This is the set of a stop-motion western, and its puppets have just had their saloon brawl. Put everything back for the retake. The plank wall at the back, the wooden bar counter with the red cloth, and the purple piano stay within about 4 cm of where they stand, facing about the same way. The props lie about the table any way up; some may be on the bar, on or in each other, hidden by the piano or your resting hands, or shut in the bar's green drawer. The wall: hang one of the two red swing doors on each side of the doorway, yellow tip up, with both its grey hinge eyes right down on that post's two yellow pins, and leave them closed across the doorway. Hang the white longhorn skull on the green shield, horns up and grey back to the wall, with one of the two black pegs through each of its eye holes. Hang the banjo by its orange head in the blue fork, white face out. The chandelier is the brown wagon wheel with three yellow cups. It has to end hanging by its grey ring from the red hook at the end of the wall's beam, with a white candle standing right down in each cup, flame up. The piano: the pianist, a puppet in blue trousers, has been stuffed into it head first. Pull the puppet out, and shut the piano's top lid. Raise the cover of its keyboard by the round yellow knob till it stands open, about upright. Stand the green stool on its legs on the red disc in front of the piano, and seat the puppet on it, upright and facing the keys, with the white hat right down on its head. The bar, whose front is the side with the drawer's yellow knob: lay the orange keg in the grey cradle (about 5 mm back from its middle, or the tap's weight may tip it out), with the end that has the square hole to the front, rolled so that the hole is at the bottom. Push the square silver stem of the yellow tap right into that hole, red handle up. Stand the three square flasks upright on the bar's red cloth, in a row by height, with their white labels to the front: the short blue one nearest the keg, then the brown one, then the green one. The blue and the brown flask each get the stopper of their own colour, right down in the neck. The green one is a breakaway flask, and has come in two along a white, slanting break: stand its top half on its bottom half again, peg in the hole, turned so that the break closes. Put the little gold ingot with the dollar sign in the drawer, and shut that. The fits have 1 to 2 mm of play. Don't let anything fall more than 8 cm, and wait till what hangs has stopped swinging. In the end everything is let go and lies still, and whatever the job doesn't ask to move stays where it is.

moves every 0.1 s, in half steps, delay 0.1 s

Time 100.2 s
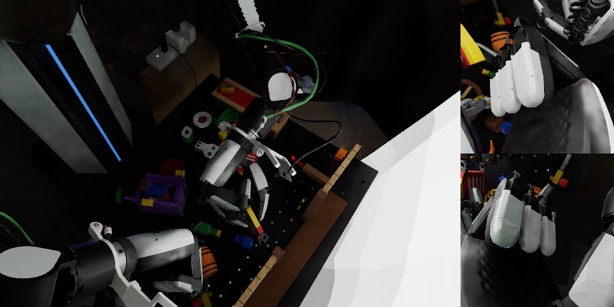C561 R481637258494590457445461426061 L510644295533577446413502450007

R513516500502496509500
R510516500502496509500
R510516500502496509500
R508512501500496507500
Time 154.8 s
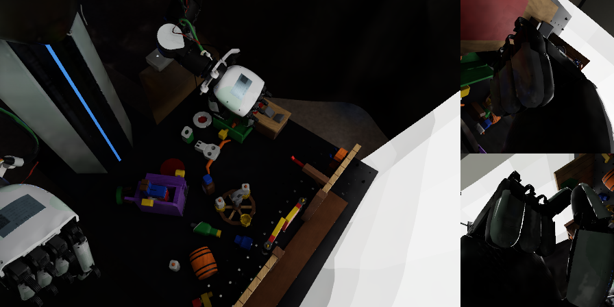C561 R451616270553585498428546551000 L504663363492598482590499456028

L497510500
L499504498
hold
hold
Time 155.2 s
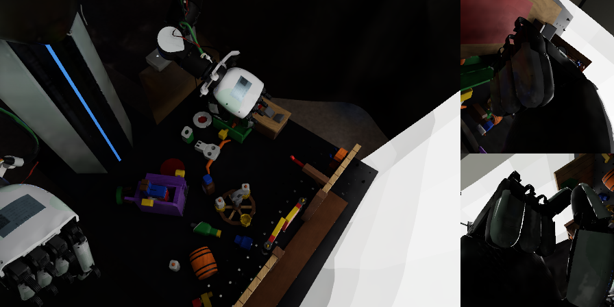C561 R451616270553585498428546551000 L504664363492598482590499456028

hold
L500502500498500501474
L500502500498500501474
L500502503500500500486
L500502503500500500490
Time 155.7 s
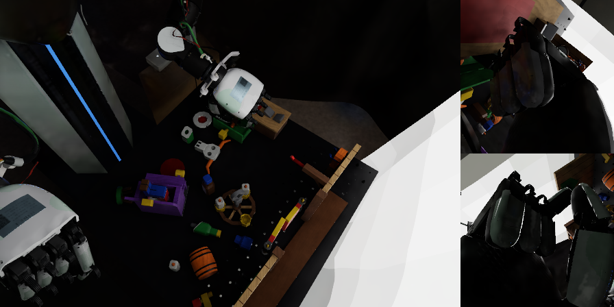C561 R451616270553585498428546551000 L504664363491598481589499455014

L500502503501500502490
L500502503501500502490
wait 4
L501478504502498499490
L502456506
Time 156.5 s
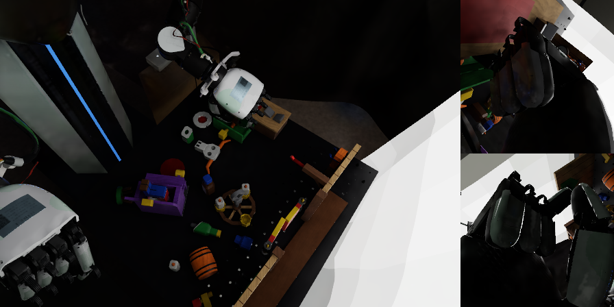C561 R451616270553585498428546551000 L504664363491598482589500455014

L503460500
L508476497
L506492501
L503496500
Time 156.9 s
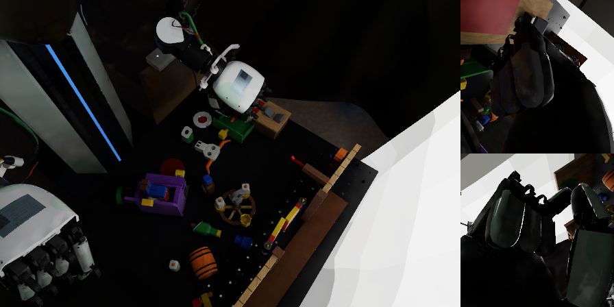C561 R451616270553585498428546551000 L504659364491598482590500456014

L502496499
L502496499
L502496499
L502496499
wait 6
L500474487503500498490
L501448474508502494490
L503442445509504488490
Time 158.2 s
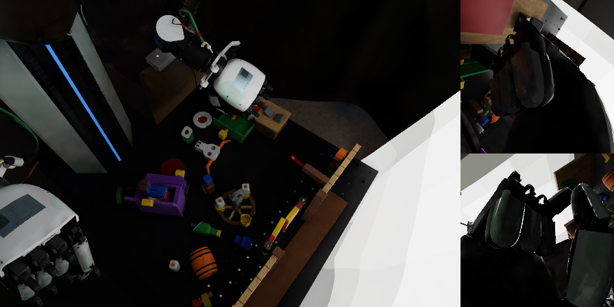C561 R451616270553585498428546551000 L505656364493599486590500456014

L501454424509506486490
L496474428507506490490
L491492422510508490490
L494506419515508486490
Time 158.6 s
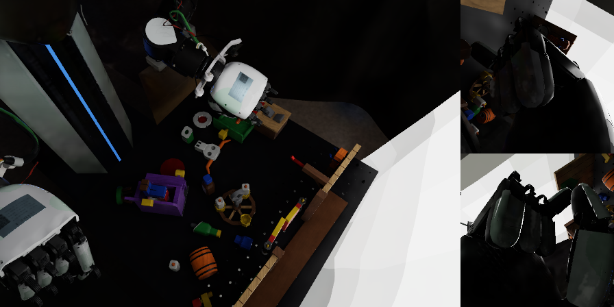C561 R451616270553585498428546551000 L507648353503600496588495453014

L492510426512508489490
L485528431510510490490
L488538441508508491490
L488544451510506493490
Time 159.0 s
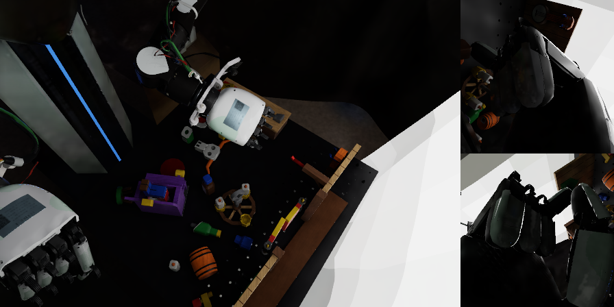C561 R451616270553585498428546551000 L508650342511599502586491449014

L488540464509506496490
L489536473506504498490
L490532483
L492528489
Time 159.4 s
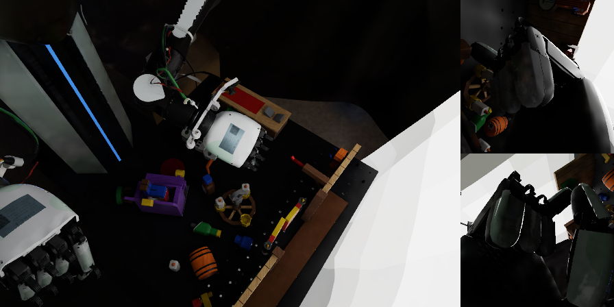C561 R451616270553585498428546551000 L507656337515599506584491447014

L496524491
L497522492502502499490
L497520492
L495522494
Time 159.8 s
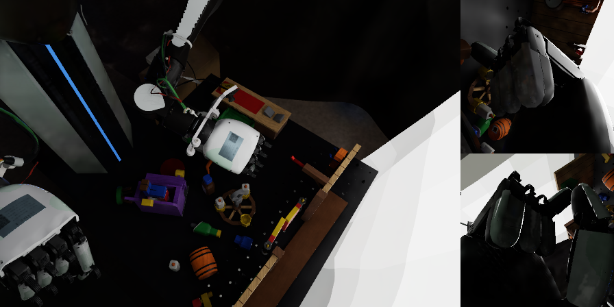C561 R451616270553585498428546551000 L507659336515599507584491447014

L495520494
L495514496
L496508498
L496506498
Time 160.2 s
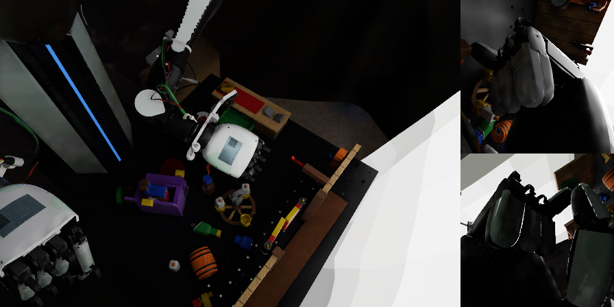C561 R451616270553585498428546551000 L507662335515599507584491447014

L499506498
L497506500
L497504500
L497504500
L496504498
L497504500
L497504500
L496504498
L499504498
L497504500
L497510500
L497516500
L498518501502500503490
L497518502
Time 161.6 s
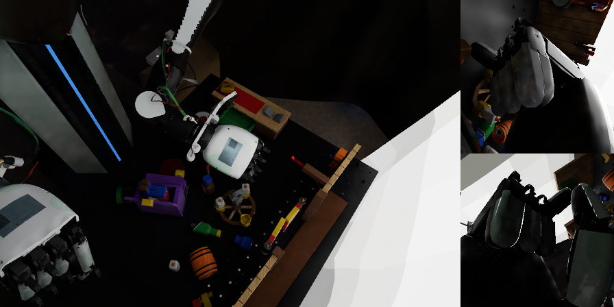C561 R451616270553585498428546551000 L507663335515599507584491447014

L498516501501498502490
L497514500
L496510498
L496506498
